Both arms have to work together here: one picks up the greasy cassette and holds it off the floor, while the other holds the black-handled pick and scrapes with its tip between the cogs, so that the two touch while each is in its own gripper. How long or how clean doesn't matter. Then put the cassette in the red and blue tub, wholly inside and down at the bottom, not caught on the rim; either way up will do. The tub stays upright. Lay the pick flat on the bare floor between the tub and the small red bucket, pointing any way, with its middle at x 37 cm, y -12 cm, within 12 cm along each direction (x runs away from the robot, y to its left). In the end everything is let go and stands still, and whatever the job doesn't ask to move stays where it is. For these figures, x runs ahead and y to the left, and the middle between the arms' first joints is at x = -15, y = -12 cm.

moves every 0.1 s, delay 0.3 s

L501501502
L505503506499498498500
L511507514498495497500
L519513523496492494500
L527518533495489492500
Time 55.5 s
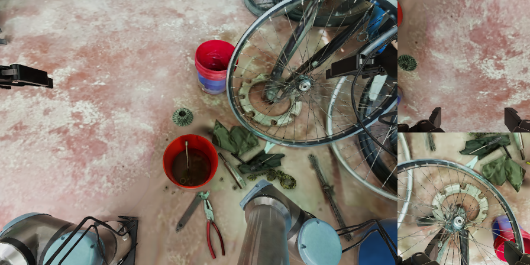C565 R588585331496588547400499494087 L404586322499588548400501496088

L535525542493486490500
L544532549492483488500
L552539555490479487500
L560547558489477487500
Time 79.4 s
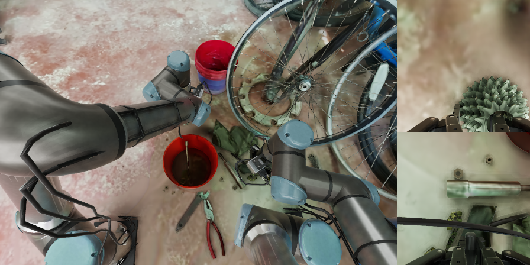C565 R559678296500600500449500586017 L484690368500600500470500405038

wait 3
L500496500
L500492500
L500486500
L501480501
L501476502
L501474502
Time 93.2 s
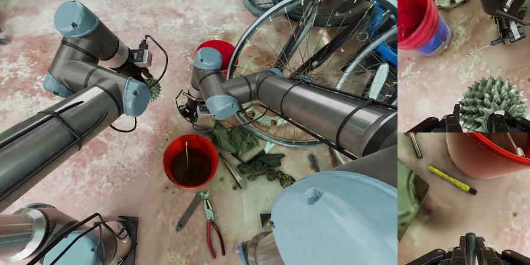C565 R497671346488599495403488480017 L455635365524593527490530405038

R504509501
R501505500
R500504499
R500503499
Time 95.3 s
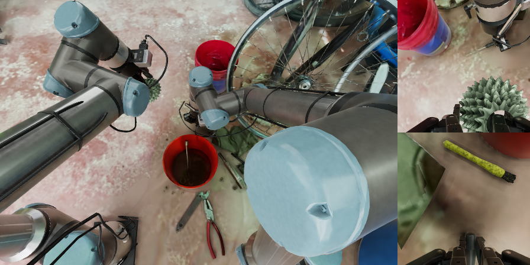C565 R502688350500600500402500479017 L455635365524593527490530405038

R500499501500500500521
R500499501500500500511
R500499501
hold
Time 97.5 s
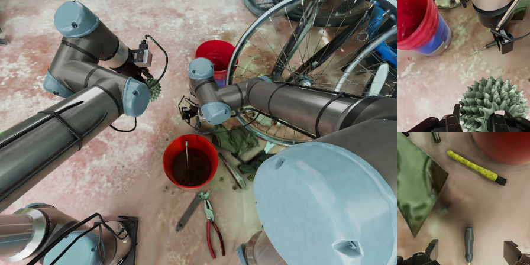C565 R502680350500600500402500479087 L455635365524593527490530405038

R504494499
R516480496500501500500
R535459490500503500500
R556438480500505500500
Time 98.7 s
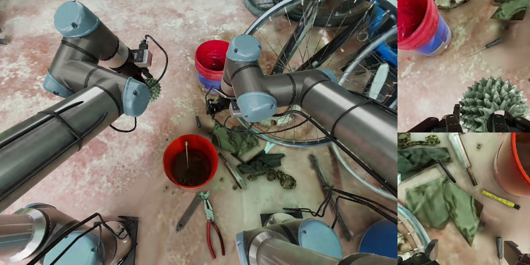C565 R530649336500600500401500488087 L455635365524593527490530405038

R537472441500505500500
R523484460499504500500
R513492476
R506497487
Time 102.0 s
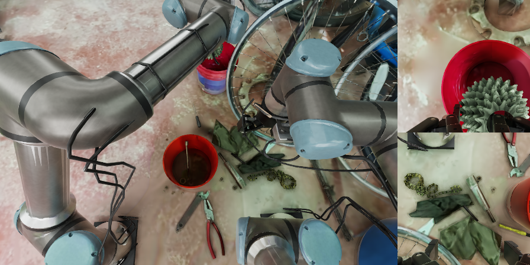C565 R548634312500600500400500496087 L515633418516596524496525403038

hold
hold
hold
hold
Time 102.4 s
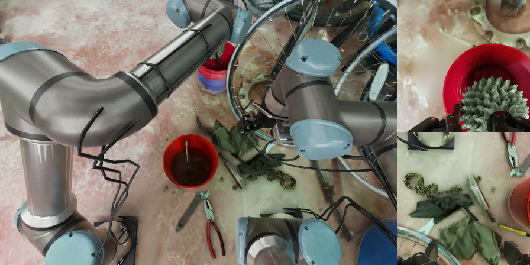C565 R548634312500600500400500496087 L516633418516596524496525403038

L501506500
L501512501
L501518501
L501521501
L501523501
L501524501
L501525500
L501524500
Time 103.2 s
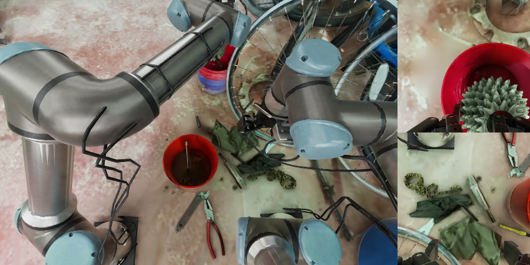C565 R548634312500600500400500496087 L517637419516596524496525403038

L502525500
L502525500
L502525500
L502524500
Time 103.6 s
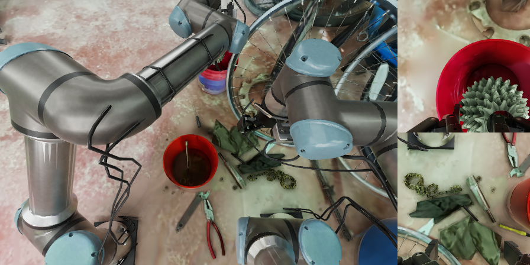C565 R548634312500600500400500496087 L517643419516596524496525403038

L502525499
L503525499
L503525499
L503525499
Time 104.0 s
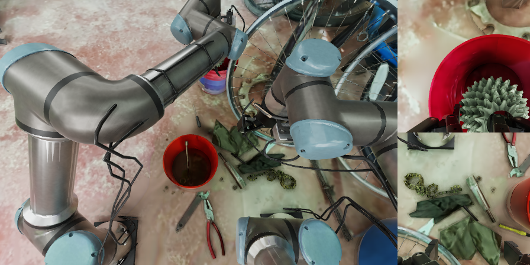C565 R548634312500600500400500496087 L518649419516596524496525403038

L503525499
L503525499
L503525499
L503524499
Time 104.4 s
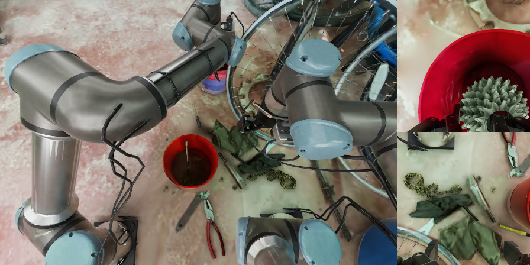C565 R548634312500600500400500496087 L519654419516596524496525403038

L504524498
L504525498
L504525498
L504525498
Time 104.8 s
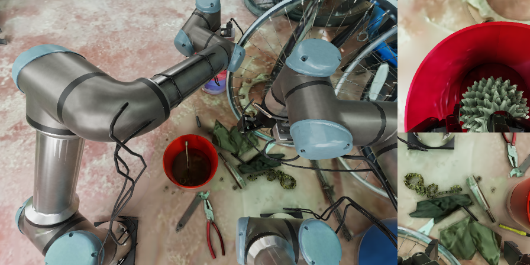C565 R548634312500600500400500496087 L519659419516596524496525403038

L504525499
L505525499
L505525499
L505524498
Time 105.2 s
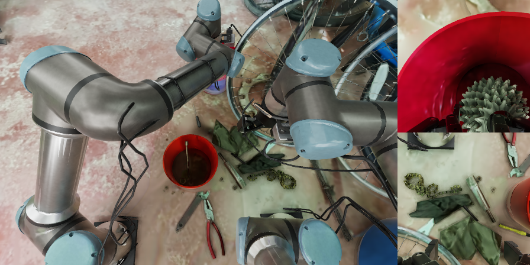C565 R548634312500600500400500496087 L520666418516596524496525403038

L505524498
L505524498
L505522498
L505520498
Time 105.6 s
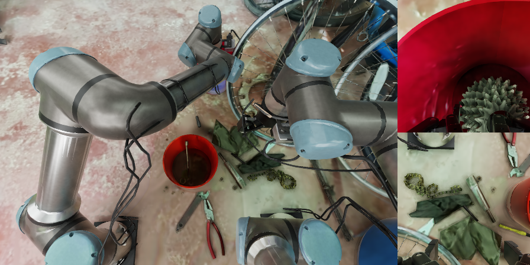C565 R548634312500600500400500496087 L522671418516596524496525403038

L504517499
L503514499
L502510499
L501507499
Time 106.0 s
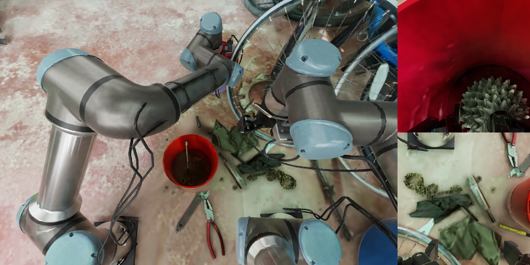C565 R548634312500600500400500496087 L523676418516596524496525403038

L500504499500500500514
L500503499500500500510
L500502499500500500510
L500501500500500500510
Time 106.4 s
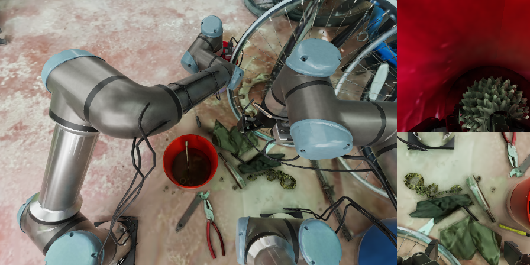C565 R548634312500600500400500496087 L524679418516596524496525403038

L500500500500500500508
hold
hold
hold
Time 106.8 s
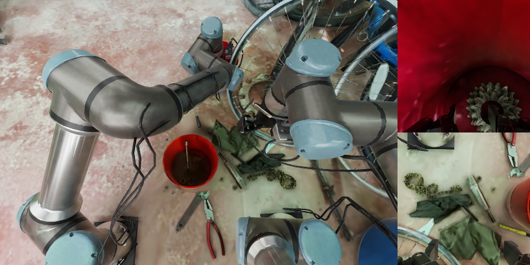C565 R548634312500600500400500496087 L524679418516596524496525403048

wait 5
L498494501
L497488501
L495482501
L494477502
L494474502
L494473502
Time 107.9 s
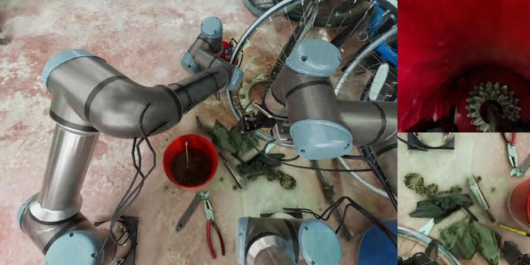C565 R548634312500600500400500496087 L523678417515596523496524403048

L495473502
L495473502
L495473502
L495472501
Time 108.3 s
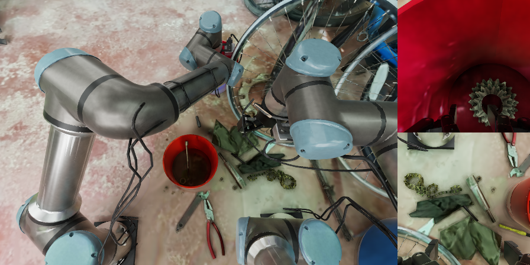C565 R548634312500600500400500496087 L522673418515596524496524403048

L495472501
L495473501
L496473501
L496473501
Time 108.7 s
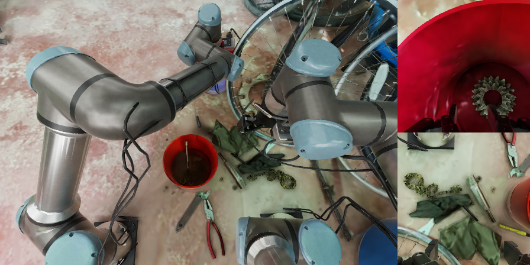C565 R548634312500600500400500496087 L520667418515596524496524403048

L496472501
L496473501
L496473501
L496473501
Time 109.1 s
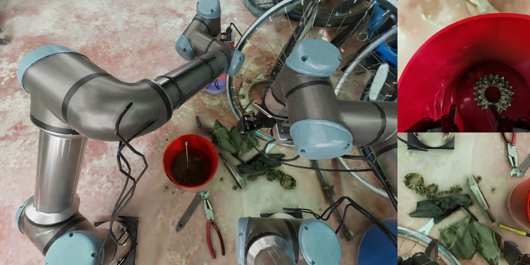C565 R548634312500600500400500496087 L519662418515596524496524403048

L497472501
L497473501
L497473501
L497473501
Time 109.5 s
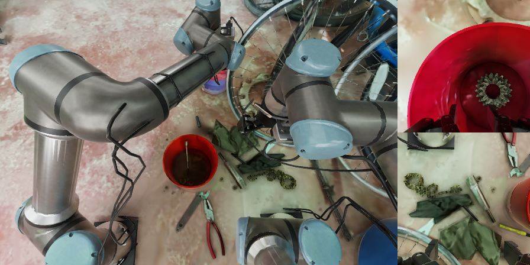C565 R548634312500600500400500496087 L518656419515596524496524403048

L497472501
L498473501
L498473500
L498473500
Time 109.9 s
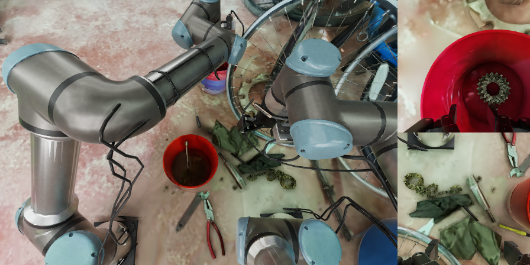C565 R548634312500600500400500496087 L518650419515596524496524403048

L498472500
L498473500
L498473499501500500540
L498473499501500500540
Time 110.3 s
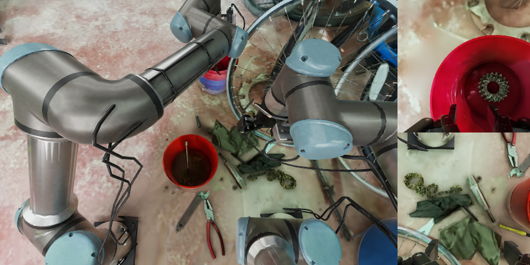C565 R548634312500600500400500496087 L517644419515596524496524403048

L498472499501500500540
L499473499500500500540
L499479499500500500527
L500485499500500500514
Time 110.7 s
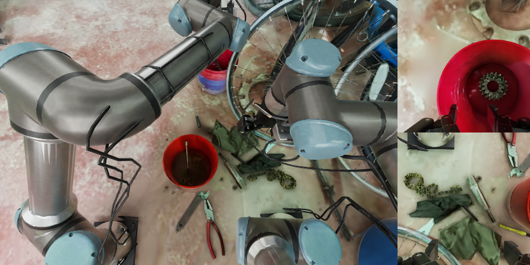C565 R548634312500600500400500496087 L517639419515596524496525403060

L500490499
L500493500
L500495500
L500496500
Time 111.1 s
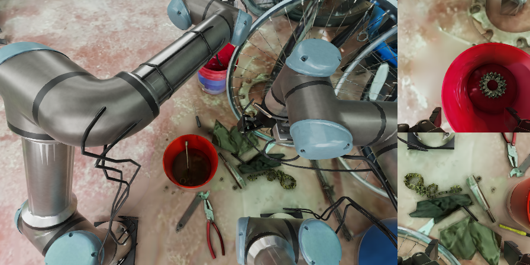C565 R548634312500600500400500496087 L516635418515596524496524403087

L500497500
hold
hold
hold
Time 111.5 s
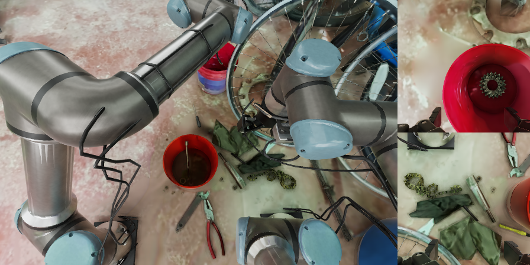C565 R548634312500600500400500496087 L516633418515596524496525403087

hold
hold
hold
hold
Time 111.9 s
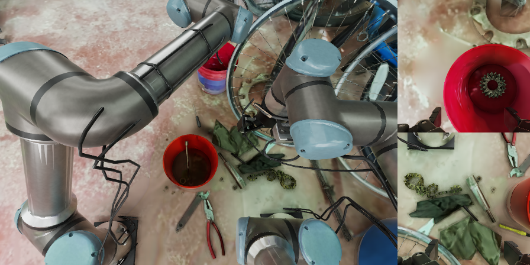C565 R548634312500600500400500496087 L516633418515596524496525403087

hold
hold
hold
hold
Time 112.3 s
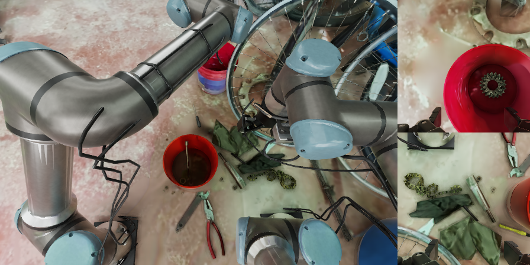C565 R548634312500600500400500496087 L516633418515596524496525403087

hold
hold
hold
hold
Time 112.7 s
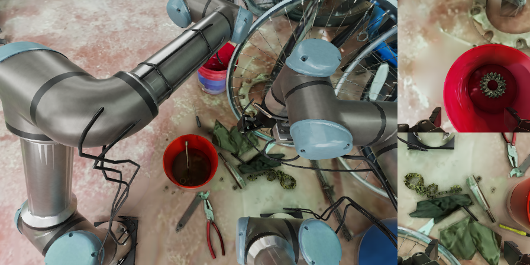C565 R548634312500600500400500496087 L516633418515596524496525403087

done
